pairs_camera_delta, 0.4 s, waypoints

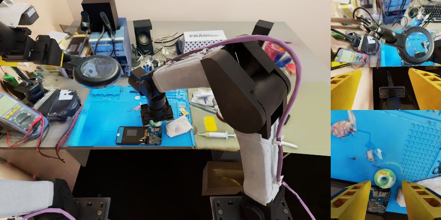R -31 42 654, -2 48 88, 98 -18 12, 58. L -308 -114 402, -1 20 98, 100 1 0, 93. Camera 560, 0 -62 -78

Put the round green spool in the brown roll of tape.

R: position x=-2 y=+4 z=+7 rotation rx=+1.2 ry=-1.0 rz=+1.0 grip=+1 | L: position x=+0 y=+0 z=+0
